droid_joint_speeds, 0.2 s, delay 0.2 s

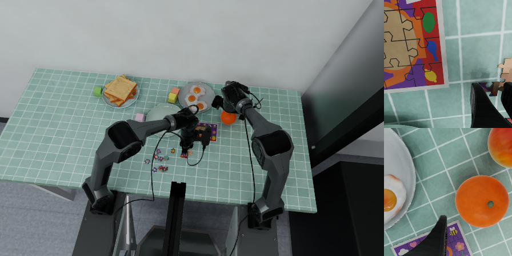R joints 24 112 -87 -13 60 53, 404 -168 101, 23 -10 -97, -40 -92 0, 99. L joints -49 119 -83 0 60 48, 261 1 28, 0 1 -100, -99 11 0, 23. Camera -153 -37 979, 46 3 -89, 9 -100 2

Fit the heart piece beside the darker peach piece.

[0.00, 0.00, 0.00, 0.00, 0.00, 0.00, 0.00, -0.01, 0.00, 0.07, 0.00, -0.07, -0.01, 0.79]
